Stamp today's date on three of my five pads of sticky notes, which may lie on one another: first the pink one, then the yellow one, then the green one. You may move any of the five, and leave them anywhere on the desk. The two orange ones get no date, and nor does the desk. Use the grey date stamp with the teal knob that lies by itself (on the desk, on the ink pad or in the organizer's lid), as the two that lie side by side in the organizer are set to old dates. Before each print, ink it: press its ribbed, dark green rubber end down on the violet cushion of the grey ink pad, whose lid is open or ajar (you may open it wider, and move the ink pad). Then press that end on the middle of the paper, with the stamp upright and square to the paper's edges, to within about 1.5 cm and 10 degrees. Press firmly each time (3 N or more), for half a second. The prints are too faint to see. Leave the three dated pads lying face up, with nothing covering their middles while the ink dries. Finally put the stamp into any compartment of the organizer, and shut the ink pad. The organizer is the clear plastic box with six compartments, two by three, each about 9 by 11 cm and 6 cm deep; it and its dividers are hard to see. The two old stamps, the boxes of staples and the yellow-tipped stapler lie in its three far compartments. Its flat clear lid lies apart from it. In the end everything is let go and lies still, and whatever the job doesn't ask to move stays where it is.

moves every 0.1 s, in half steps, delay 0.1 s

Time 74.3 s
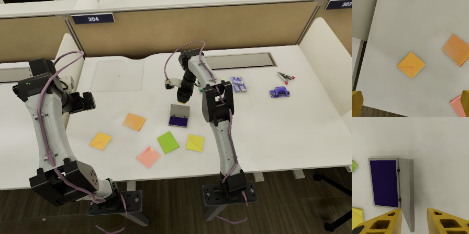C557 R501696398474595485517520596025 L405649354486591538595501532094

hold
hold
hold
hold
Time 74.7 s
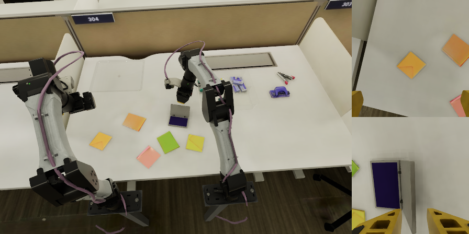C557 R500696398472595484518521596025 L405649354486591538595501532094

hold
hold
R495512507506500501500
R490522515510502503500
R491544505508502501500
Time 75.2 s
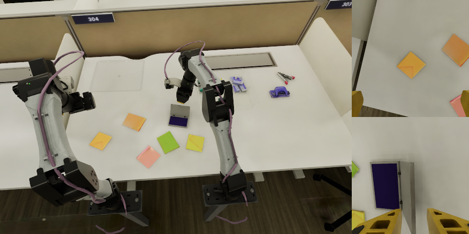C557 R500698398472595484518521596025 L405649354486591538595501532094

R492552497508502501500
R493536491508500501500
R491508495510500503500
R486472498516500504495
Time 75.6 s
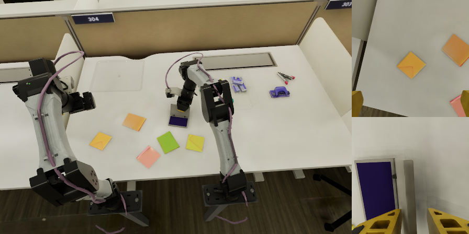C557 R501711394474594479520526594025 L405649354486591538595501532094

R487452492516500504495
R488452486514498504490
R488462484512498503490
R491472489510498503492
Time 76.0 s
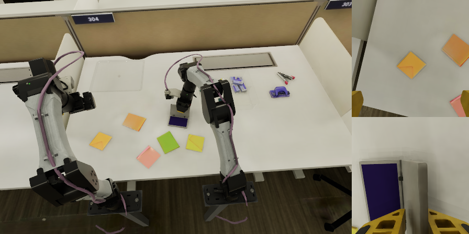C557 R500708392473594482520524595013 L405649354486591538595501532094

R495478495508498503494
R496478502508498501495
R497482506510498499495
R497482506510498499495
